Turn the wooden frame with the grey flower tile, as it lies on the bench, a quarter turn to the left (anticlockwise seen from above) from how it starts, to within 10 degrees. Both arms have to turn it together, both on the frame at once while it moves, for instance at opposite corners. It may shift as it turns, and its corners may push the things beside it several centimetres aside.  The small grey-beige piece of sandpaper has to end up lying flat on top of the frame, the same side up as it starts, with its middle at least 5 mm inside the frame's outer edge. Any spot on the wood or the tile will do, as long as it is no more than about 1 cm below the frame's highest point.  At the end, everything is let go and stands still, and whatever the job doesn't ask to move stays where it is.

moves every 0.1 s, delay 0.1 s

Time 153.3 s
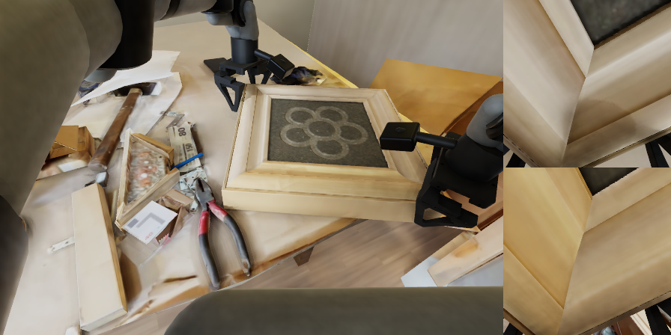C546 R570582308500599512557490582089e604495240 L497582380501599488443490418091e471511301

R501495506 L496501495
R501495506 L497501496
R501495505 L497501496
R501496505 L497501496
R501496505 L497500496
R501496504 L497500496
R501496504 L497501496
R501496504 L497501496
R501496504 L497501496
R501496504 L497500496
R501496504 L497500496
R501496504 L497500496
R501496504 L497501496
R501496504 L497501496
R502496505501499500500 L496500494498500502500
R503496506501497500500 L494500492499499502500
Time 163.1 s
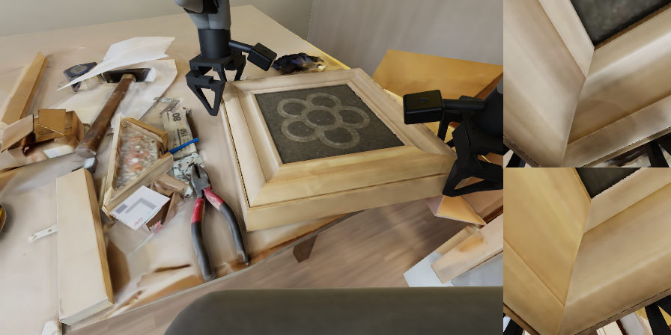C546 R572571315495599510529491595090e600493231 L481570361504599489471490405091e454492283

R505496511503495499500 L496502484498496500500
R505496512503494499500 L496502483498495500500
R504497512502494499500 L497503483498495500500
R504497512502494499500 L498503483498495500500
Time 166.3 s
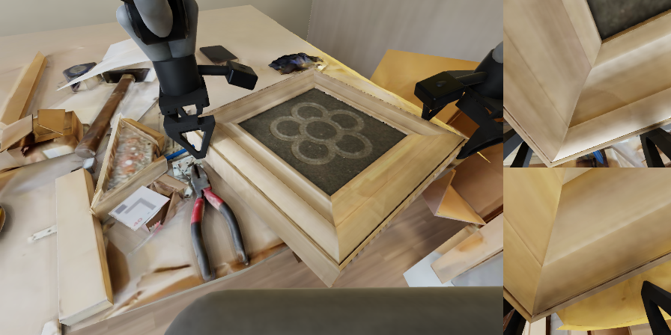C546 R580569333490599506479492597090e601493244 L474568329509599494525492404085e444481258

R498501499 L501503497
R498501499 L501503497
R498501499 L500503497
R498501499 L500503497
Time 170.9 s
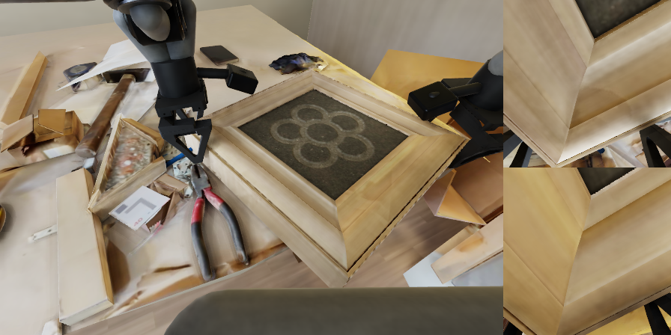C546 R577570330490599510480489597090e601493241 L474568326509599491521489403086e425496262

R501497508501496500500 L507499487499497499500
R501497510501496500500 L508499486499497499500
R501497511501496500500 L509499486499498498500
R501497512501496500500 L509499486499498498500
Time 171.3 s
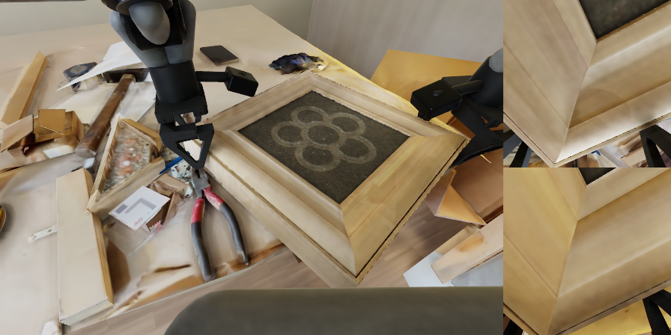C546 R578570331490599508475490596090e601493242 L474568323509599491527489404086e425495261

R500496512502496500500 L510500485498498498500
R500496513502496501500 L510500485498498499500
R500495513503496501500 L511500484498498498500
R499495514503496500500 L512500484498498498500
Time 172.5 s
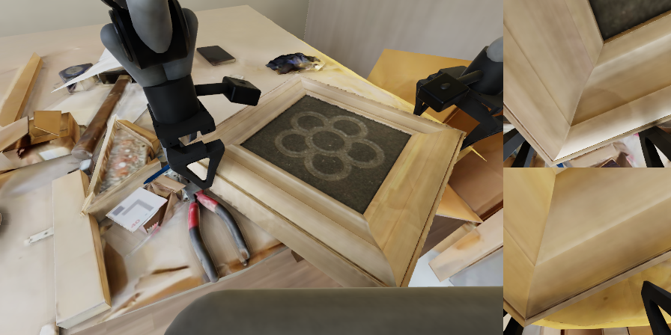C546 R581571341489599506458490590090e602495253 L478569314512599493545489412084e426494258

R493496513502495502500 L516499485498499497500
R492496514502495502500 L516499484498499498500
R490496514502495502500 L516499484498499498500e509491494
R490495514503495502500 L516498485498499497500e510489493
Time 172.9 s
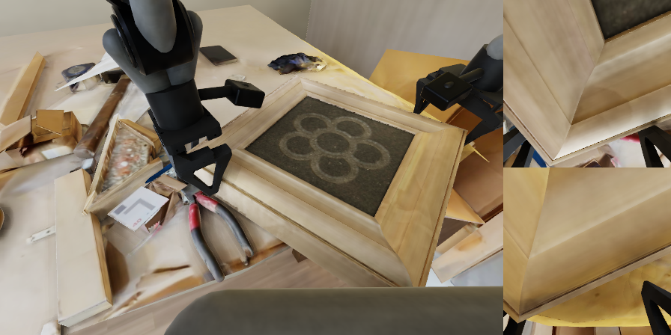C546 R582570340489599505454490588091e601495252 L479568308512599493549488414083e425492256

R490495514503494502500 L517497487499499497495
R489495513502494502500 L517497489500499497505
R489495512502496502500 L515498492500500497500
R488495511502497503500 L515497493500500497500
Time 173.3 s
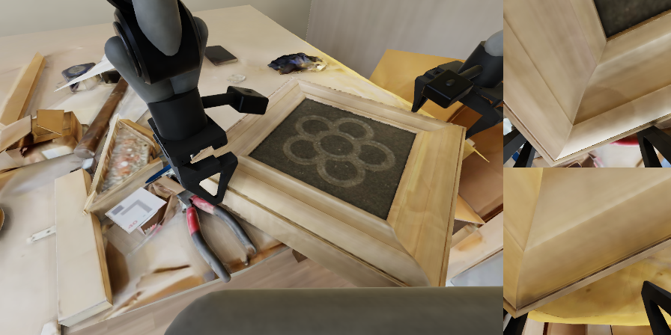C546 R582570342489599505449490586091e600495255 L480568304513599492553487417081e427490253

R488495511503496503500 L516497493500500497500
R488496512503496503500 L516497493500500496500
R488496510502497502500 L515497495500501496500
R487496511502497502500 L514497494500502496490e506494495
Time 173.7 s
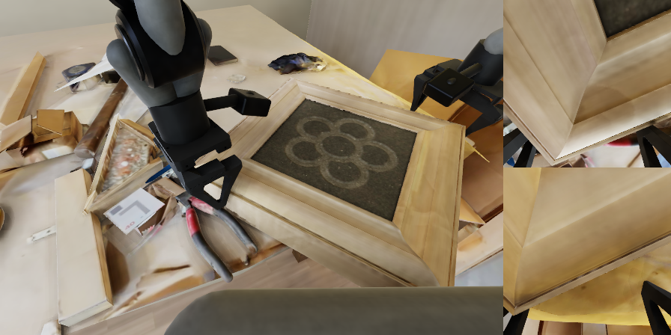C546 R582570343488599505447490584091e600495256 L481568303513599493555487418081e428489252

R487496512502496503500 L515497493500502496490e507494494
R487496512502496503500 L516496493500502496494
R486496509502497503500 L515497495500502496500
R486496507502497503500 L514497497500503496500
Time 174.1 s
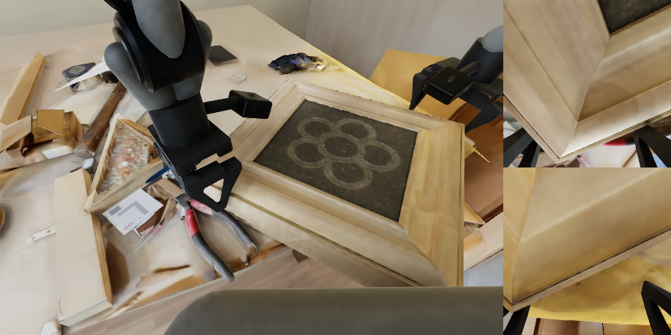C546 R582570345488599504445490583091e600496258 L482568302513599493556486418075e429488251

R486496507502498503500 L514497498500503496500
R486496507502498503500 L514497498500503496500
R486496507502498503500 L514497498501503497500
R486496507502498503500 L514497498501503497500
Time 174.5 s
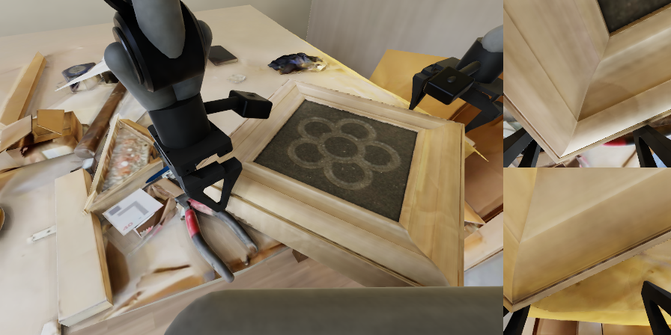C546 R582570345488599505445489583091e600496258 L482567302513599493555486418075e429488250

R486496507502498503500 L514497498500502496500
R486496507502498503500 L514497498500502496500
R486496507502498503500 L514497498500502496500
R486496507502498503500 L514497498500503496500
R486496507502498503500 L514497498500502496500
R486496508502499503500 L514497498500502496500
R486496507502499503500 L514497498500502496500
R494497503502499503500 L511498500500502496500
R501499499502498503500 L508499501500502496500
R504500493502499502500 L507498502501503497500
R507502489 L506498503501502497500
R500504487 L506498502
R497504486 L506498502
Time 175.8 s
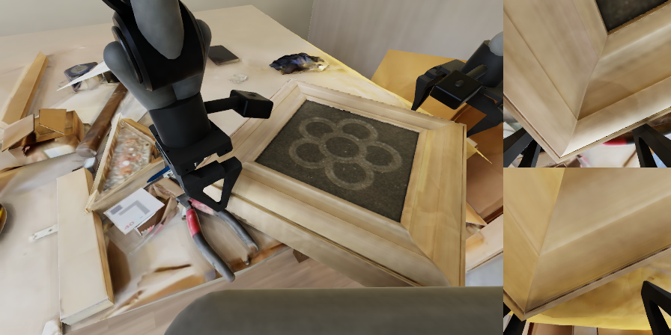C546 R583570341485599506443487581090e601496255 L482567302514599492554485417075e429488250

R491502492 L506498502
R493500500 L506498502
R494499504 L507498501
R493499505 L509498501e505496497
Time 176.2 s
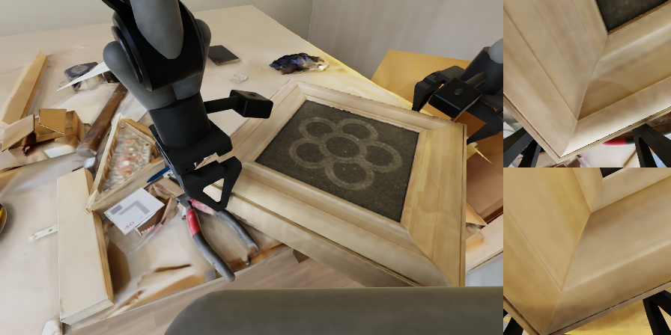C546 R580571339485599506443487581090e601495252 L482567302514599492554485417075e429488250

R493498506 L510497500e506495497
R492497506 L511496500
R491497506 L512497498
R490496508 L513497497
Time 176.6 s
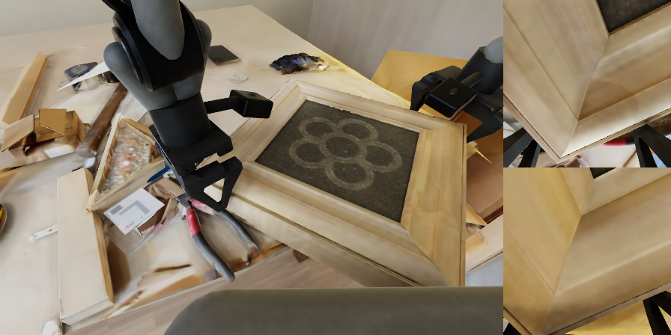C546 R580571339487599505444489582090e601495253 L482567302514599492555486417075e430487250

R490495509501499502500 L513497496500502497500
R489495510502498503500 L514497495500502497500
R489494511502497503500 L514497494501502497495
R489493512502497503500 L515497493501502497495
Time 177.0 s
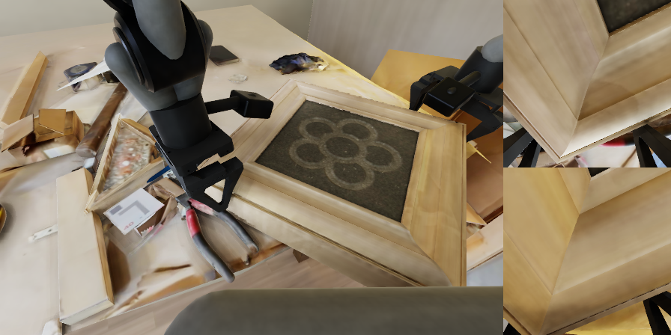C546 R580571340487599504443490581090e601495254 L482567301514599493555487418074e430487249

R489493513503496502500 L515497492501502496492
R488494513503496502500 L516496492501502496494
R487494513502495503500 L516496491500502495493
R487494514502495503500 L516496491501502496495
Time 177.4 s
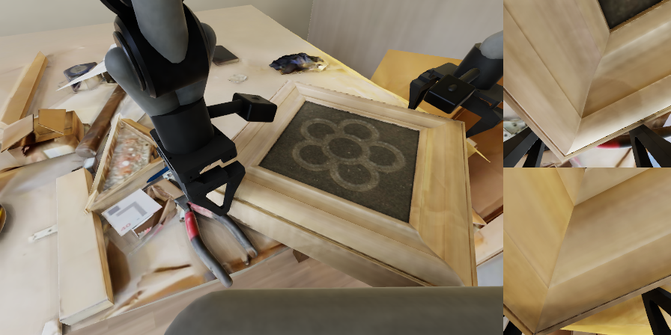C546 R580570342488599503439490579090e600496257 L484567299514599493555487418067e430486248

R486494513502495503500 L516496491501502496494
R485494513503494503500 L516496491501502496495
R485494513502494503500 L516496492501502495494
R485494514502495504500 L517496492502502495495e505496490
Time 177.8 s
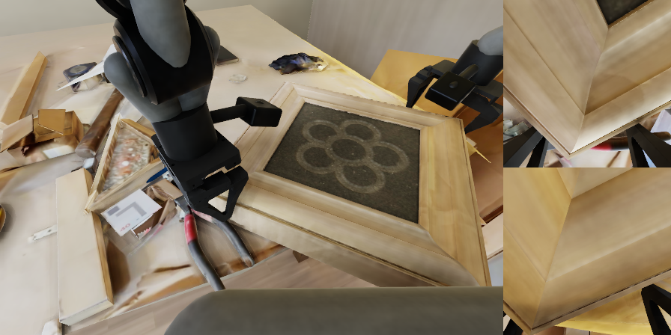C546 R580570344488599503435490576090e600496260 L485567296515599494555487417063e430486246

R485494513502495504500 L517496492502502495494e506495490
R484494513502495504500 L517496491501502496495
R484494513502494503500 L518496491501502496494
R483494513502494503500 L518495492502502496500
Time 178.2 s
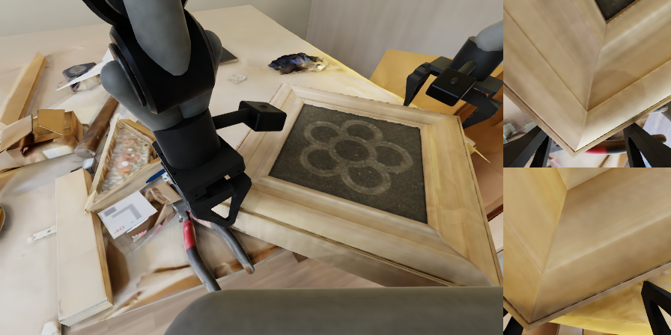C546 R580570347487599502432490572091e599497263 L486567294516599495555487418058e431485243

R483494513502494503500 L518496492502502496495
R482495513502494504500 L517496493502502496500
R482494512502494504500 L517496494502502496495
R481495512502495504500 L516495495502502496500e505497491
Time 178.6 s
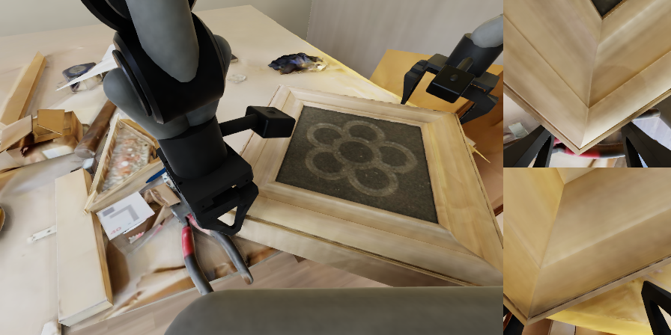C546 R580569349487599501428490568091e599498266 L488567291516599495555487417055e432484241

R482495513502495504500 L518495493503502495505
R481495511502495504500 L516495496502502496500
R482495508502497504500 L514495500502502496500
R483495507502498504500 L513493502503502497500
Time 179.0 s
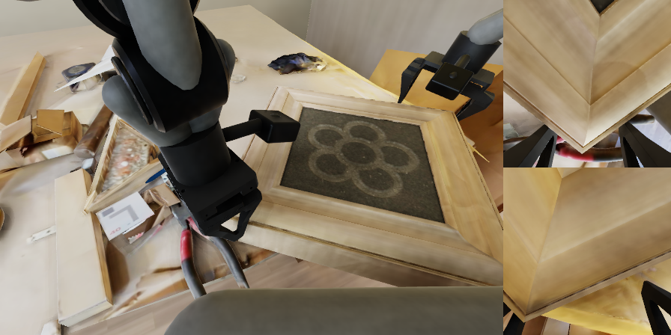C546 R580569350487599501426490566091e598499268 L489567289517598495554486417051e432484239

R483495507502498504500 L512494502503502497500
R483495507502498504500 L512494501502502497500
R483495507502498504500 L511495502502502497500
R483495507502498504500 L511495502502502497500
R483496507502498504500 L511495502502502497500
R483495507502498504500 L511495502502502497500
R483496507502498504500 L511495502502502497500
R483496507502498504500 L511495502502502497500
R483495507502498504500 L511494502502502497500
R483495507502498504500 L511495502502502497500
R483496506502498504500 L511495502502501497500
R484495507502498504500 L513495502502501496500
R486495508502498504500 L514494501501501495500
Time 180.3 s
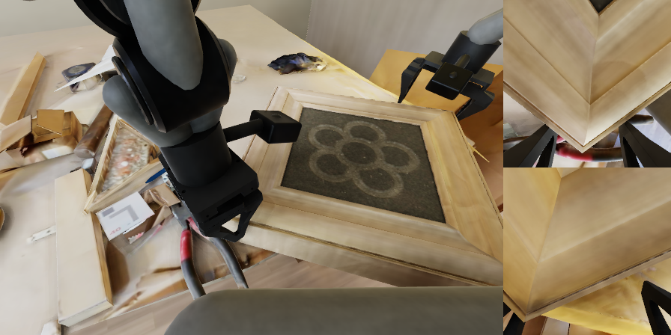C546 R580569350487599501425490566091e598499268 L489566288517598495554486417051e432484239

R486495509502498504500 L515494500501502494500
R486496509502499504500 L516494500501502493500
R486496509502499504500 L516494500501501493500
R500500500500500500500 L500500500500500500500
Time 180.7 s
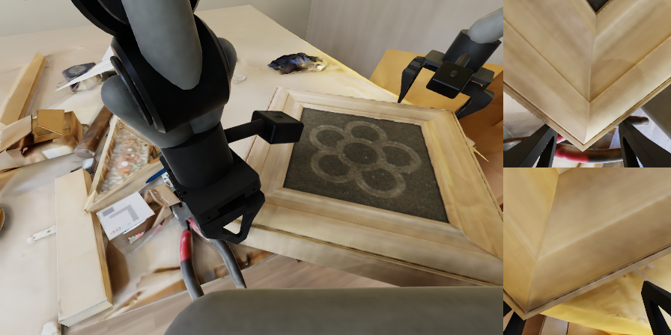C546 R580569351487599501425489566090e598499268 L490566288519598494554484417051e432484239

L500500500500500500500
L496500504
R497500501 L496500504
R497500501 L497500504
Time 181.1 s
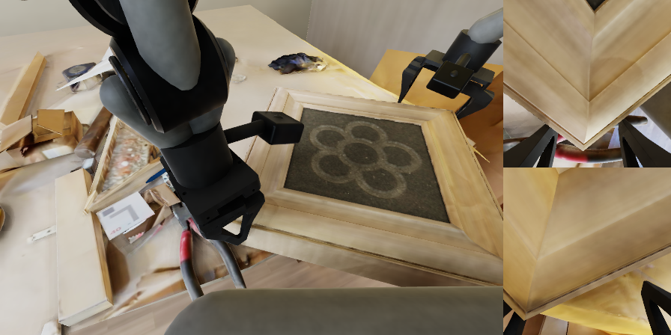C546 R580569351487599501425489566090e598499268 L490566287519598492553483417050e432484239

R498501501 L497500504
R498501501 L497499504
R494500503 L500499504
R489498505 L503498503
R486498506 L504498502501499499500
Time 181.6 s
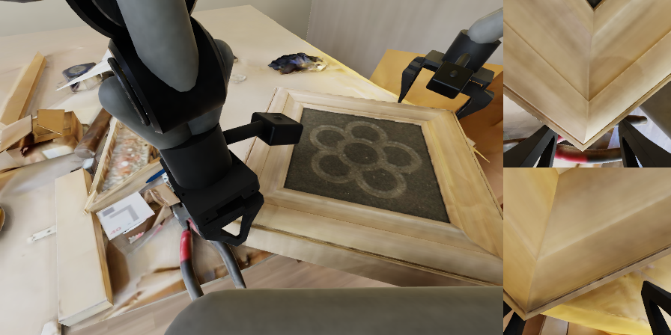C546 R580569351488599500425491566090e598499269 L490566287519598492553483417050e432484239

R484498506 L506498502
R483497507501499503500 L506498501
R482497507502499503500 L507498501
R482497507502499504500 L508498500
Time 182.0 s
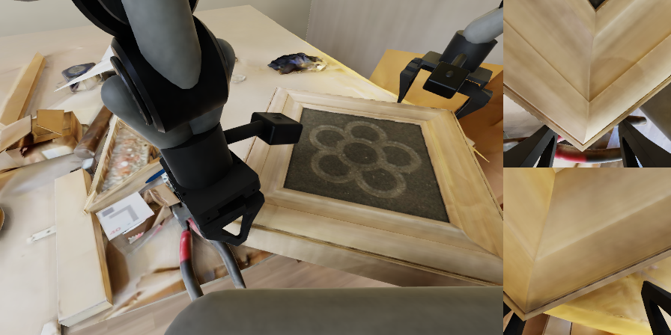C546 R580569351490599499425493566090e598499269 L490566287519598492554483418050e432484240

R482496508502499504500 L508498499500501498500
R482496508502499504500 L509498498
R481496509502499504500 L509498497499501497500
R481496509502499504500 L510498496499501496500
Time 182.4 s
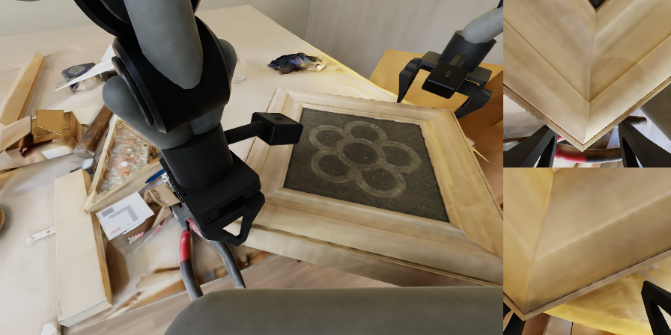C546 R580570352490600499426493567091e597499270 L490566287518598492554483418050e432484239

R481496509502499504500 L510498495498501496500e504498496
R481495510502498504500 L511497495498501496500e504497496
R481495510503498505500 L511497495498501497500
R481494509503498505500 L511498495498501497500
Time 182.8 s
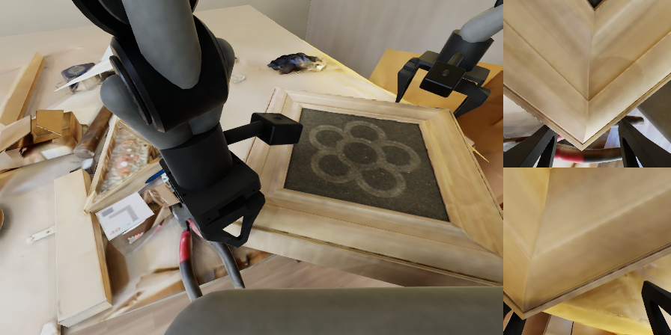C546 R580569352491600499426494567091e597499270 L490566286519598491554482418050e433484239

R482494509503499505500 L512498494498501496500
R482494510503499505500 L512498493498501496500
R481495510503498505500 L512498492498501496500
R481495509503498505500 L513498492497501496500
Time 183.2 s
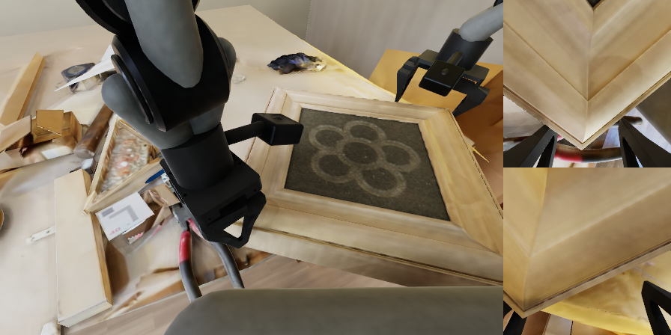C546 R580569353490600499426493567091e597499271 L491566286520598490555481419051e433484239

R481495509502498504500 L513498492497501495500
R481495509502498504500 L513498492497501495500
R481496509502498504500 L513497492497502495500
R481495508502498505500 L513497491497502496500
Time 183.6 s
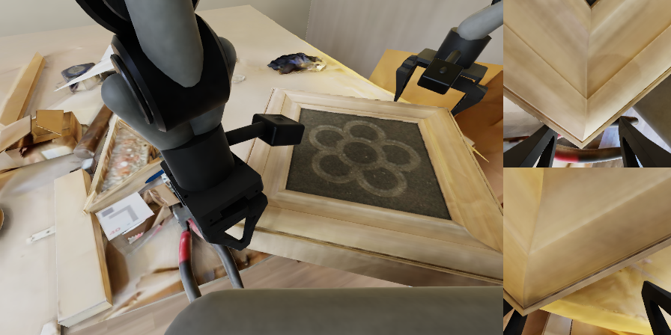C546 R579569354491600499426494567091e597500272 L491566285521597489555479419051e433484239

R481495508502498505500 L512498492498501496500
R481496507502498505500 L512498494499501496500
R481496507503498505500 L511498495499501496500
R482496507502498505500 L511499495499501496500
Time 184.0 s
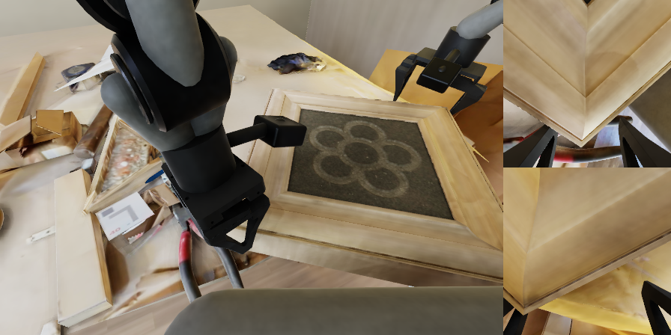C546 R579569354491600499426493567091e596500272 L492566284521597487554477419051e433484239

R481496507502498505500 L511499495499501496500
R481496506502498504500 L511498495499501497500
R482496506502498504500 L511498495499502497500
R482496506502498504500 L510498495499502497500
R482497505502498504500 L510499496499502497500
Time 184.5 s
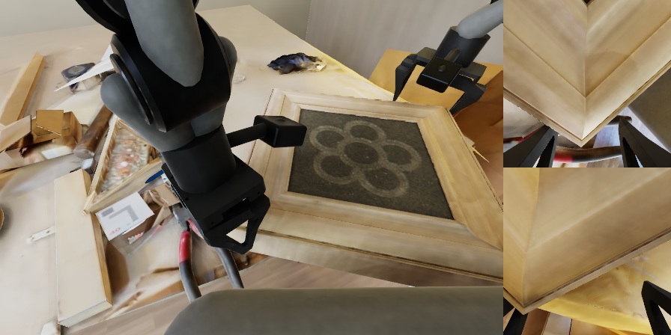C546 R579569355490600499426493567091e596500272 L492566284521597487554477419051e433484238

R482497505502498504500 L510498496499502497500
R481497505502498504500 L510498496499501497500
R482497505502498504500 L510498496499501497500
R482498505502498504500 L510498495499501497500
R482498505502498504500 L511498496499501497500
R493498502501499503500 L501498500500500498500
R504497500500500501500 L490497505501499500500
R505490500 L489483509
R505483500 L489470515
R504484501 L492472517503499501514
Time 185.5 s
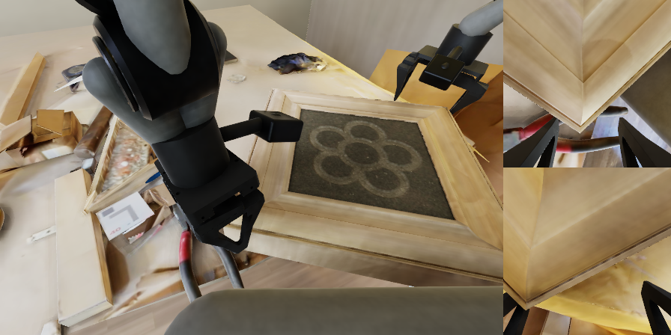C546 R579567354489599499426493567090e596500272 L490560285522596486553476419050e432484238

R504482501 L491481524504505502512
R504480501 L492485533504511502507
R504483501 L494489528503508501500e502499511
R506487498 L494496528502507502500e505498511
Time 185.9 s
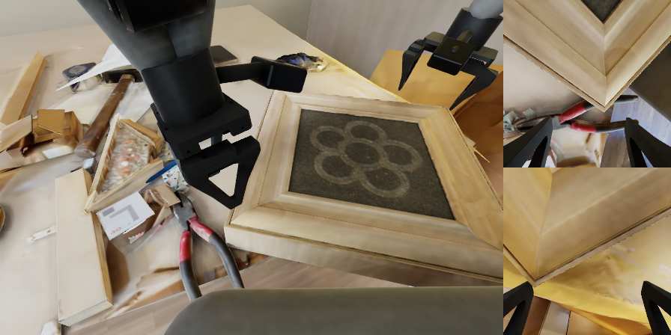C546 R579560355488599500425492566090e596498271 L488553294520597486545478413061e431484242

R509490494 L497496536505512502500
R510489494 L500493540507513501500
R510489494 L497499537504511502500
R509489494500502499500 L497499539504512502500
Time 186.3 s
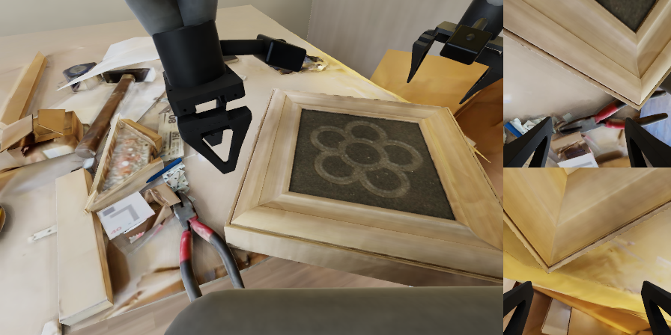C546 R581557353489599499426492566090e597497269 L487552306515598487530483406061e433484248

R510488494 L497498540505512502500
R510488494500503498500 L497498539505512501500
R510490493500504498500e496492491 L498497541505513501500
R509490493500505498500e495491490 L497498540504512502500
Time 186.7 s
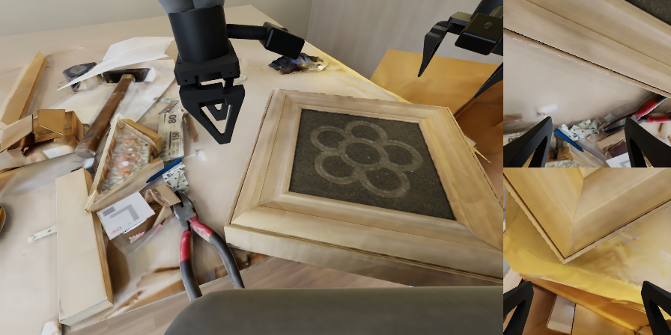C546 R584552350491600499427494568090e597495266 L486552322510599489510488401061e435485257

R512490494501505498500 L498499540505512502500
R510489494501505498500 L498500541505512502500
R511492492500505498500 L497500540505512501500
R514494490499505498500 L497501540504511501500
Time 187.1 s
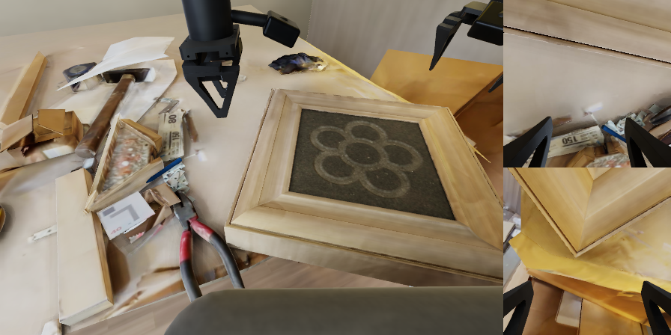C546 R586549348492600501430494571090e596493262 L486552335507599492494492400061e437486264

R514494490499505498500 L498502540504509501500
R513495490500505498500 L498502541504509502500
R513495489500505498500 L498504540503509501500
R514494489500505498500e496494488 L498505541503508501500
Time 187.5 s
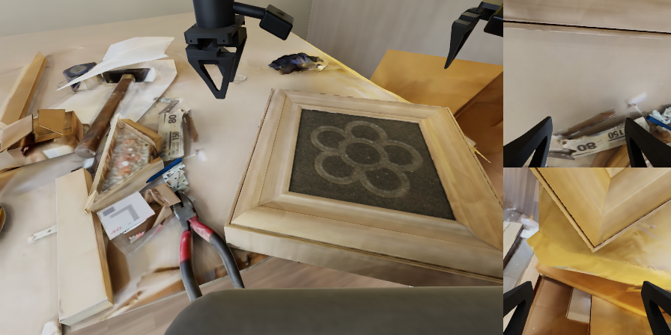C546 R590547345494600501433496574090e596492259 L485553349505600494480495402061e440490273

R515494489499505498500e495494489 L497506541503508501500
R510494495501503499500 L498504526503505501500
R506493495501502499500 L499504526503505501500e513505513
R510494491500503499500 L498503534503507501500e517507518
